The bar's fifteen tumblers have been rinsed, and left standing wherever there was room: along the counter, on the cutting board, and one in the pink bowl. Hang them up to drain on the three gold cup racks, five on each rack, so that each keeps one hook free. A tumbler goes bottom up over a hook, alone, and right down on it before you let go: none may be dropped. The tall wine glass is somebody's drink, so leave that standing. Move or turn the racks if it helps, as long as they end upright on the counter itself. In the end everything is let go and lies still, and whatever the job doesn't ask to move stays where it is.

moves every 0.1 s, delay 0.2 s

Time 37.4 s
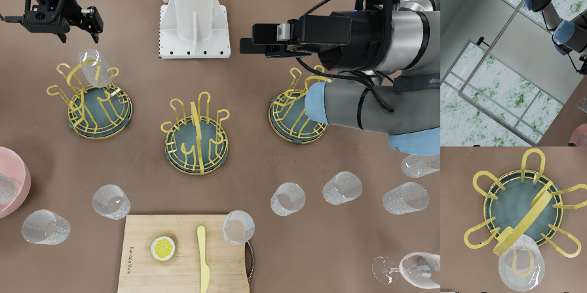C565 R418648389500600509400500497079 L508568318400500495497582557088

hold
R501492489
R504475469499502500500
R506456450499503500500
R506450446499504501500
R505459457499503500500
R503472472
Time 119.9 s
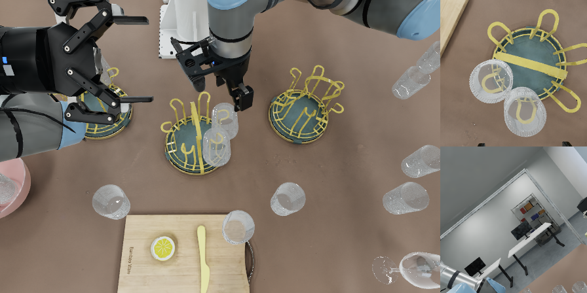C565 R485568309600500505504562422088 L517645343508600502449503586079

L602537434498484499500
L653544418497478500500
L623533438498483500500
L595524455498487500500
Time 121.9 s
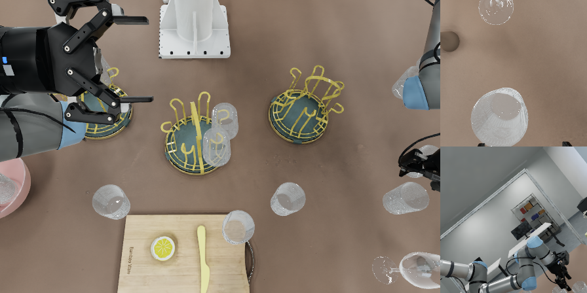C565 R485568309600500505504562422088 L638670304506600497411506545079

hold
hold
hold
hold
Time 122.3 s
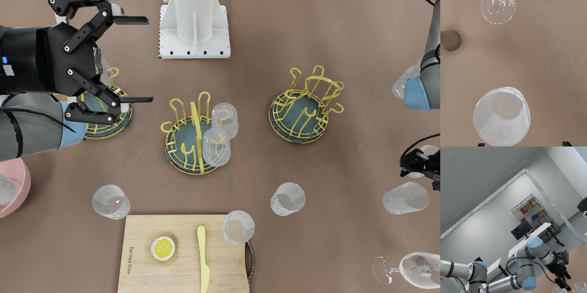C565 R485568309600500505504562422088 L638670304506600497411506545079

L497506498500500500460
L495511495500500500460
L493516493500500500460
L490519492
L489521492500501500473
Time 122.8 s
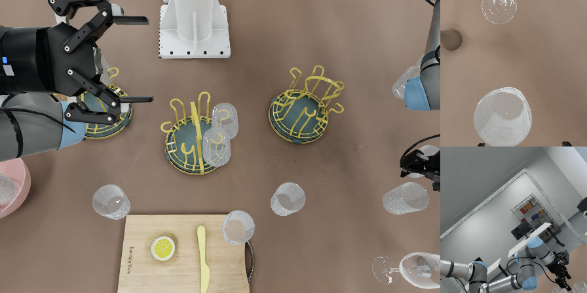C565 R485568309600500505504562422088 L638671304506600497411506545065

L489521492500501500488
L491522494
L493523496
L495523498
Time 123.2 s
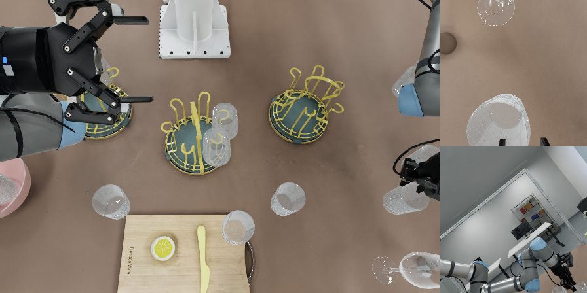C565 R485568309600500505504562422088 L636676302506600497411506545038

L496522499
L497520499
L497516500
L498515500
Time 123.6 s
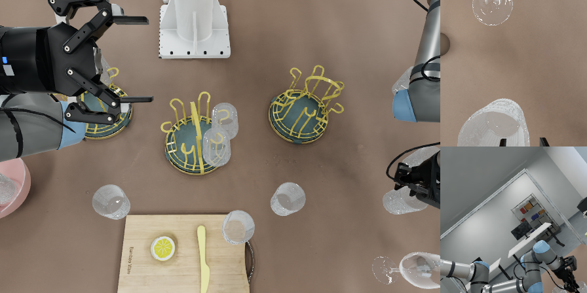C565 R485568309600500505504562422088 L636682301506600497411506545037

L498514500
L498511500
L497509500500500500463
L497508500500500500463
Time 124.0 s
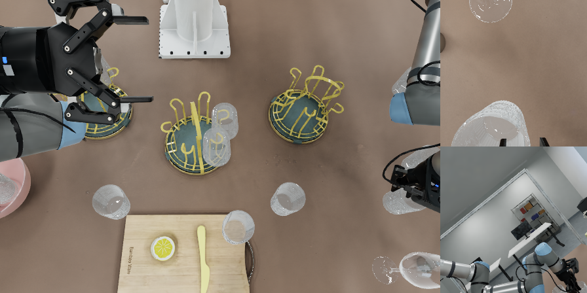C565 R485568309600500505504562422088 L636685301506600497411506545037

L497505500500500500463
L497503500
L497501500500500500478
L497500500500500500493
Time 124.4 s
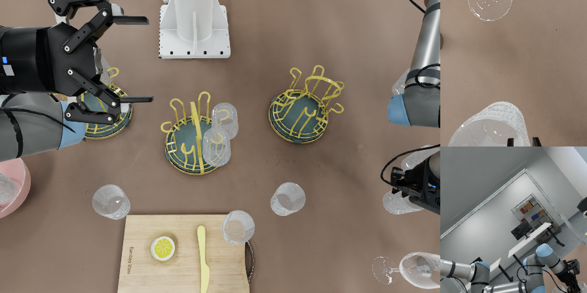C565 R485568309600500505504562422088 L636686301506600497411507545008

L497494501500501500493
L497488501501501500493
L497482501
L499480500
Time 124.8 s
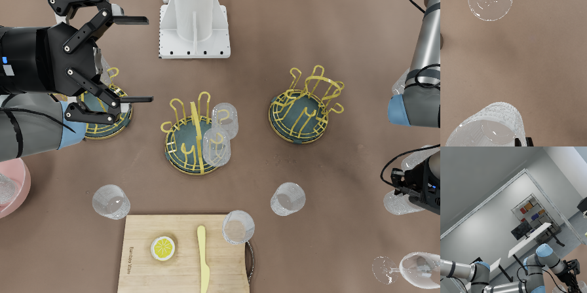C565 R485568309600500505504562422088 L635685301506600497411507545008

L500483500
L500488500
L500493500
L500496500
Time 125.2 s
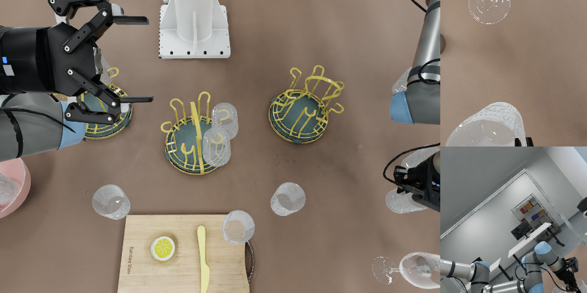C565 R485568309600500505504562422088 L635681301506600498411506546008

L500498500
hold
hold
hold
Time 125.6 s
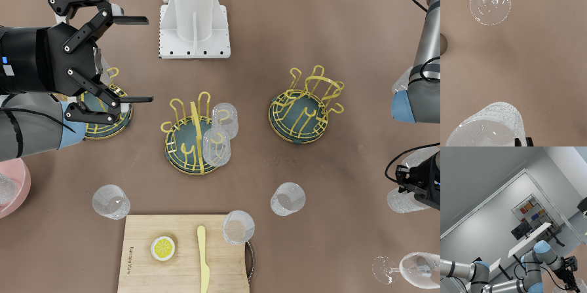C565 R485568309600500505504562422088 L635680301506600498411506546008

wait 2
L496498498498500501493
L484492492495502503493
L467481485489505507493
L446467478484509512493
L425452475478512517493
L407438476474515521493
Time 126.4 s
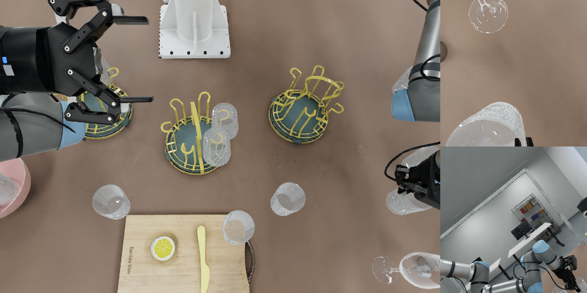C565 R485568309600500505504562422088 L631677299502600492412506547008

L395424482472518525493
L416438489478514520493
L413430498478515521493
L414425507479516522493
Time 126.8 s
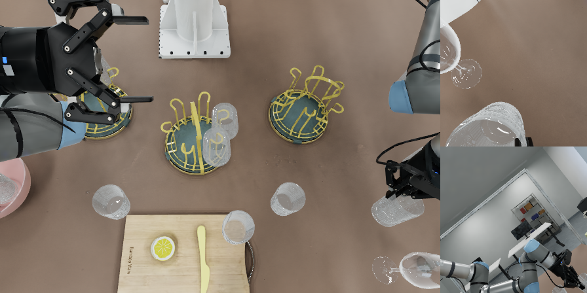C565 R485568309600500505504562422088 L609662292483594471418503557008

L412418515478517524493
L416417522479517524493
L428425525482516521493
L445442522487512516493
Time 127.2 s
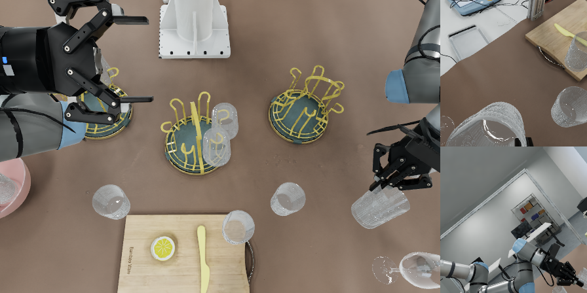C565 R485568309600500505504562422088 L589644293462583459426500567008

L464462517492509511493
L479478511495505507493
L488489507498503504493
L494496504
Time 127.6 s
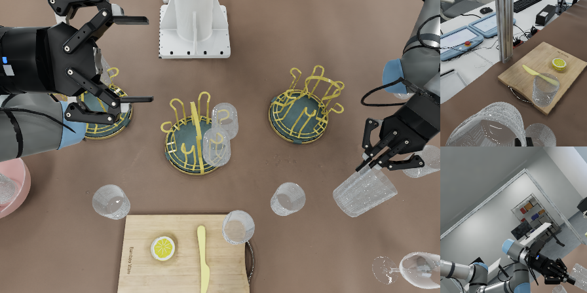C565 R485568309600500505504562422088 L577631298448572455433498574008

L496499502
L497500502
L498501501
hold
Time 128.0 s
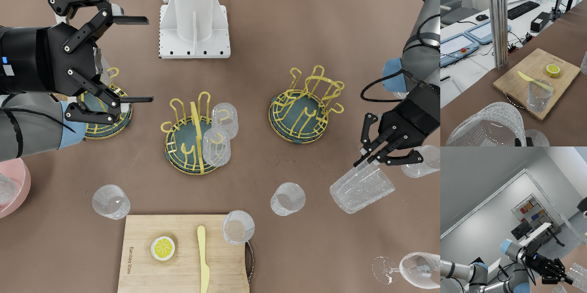C565 R485568309600500505504562422088 L576629299446571455434498575008

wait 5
L496497499499501500493
L483490497497503503493
L465479496494506507493
L443465495491509513493
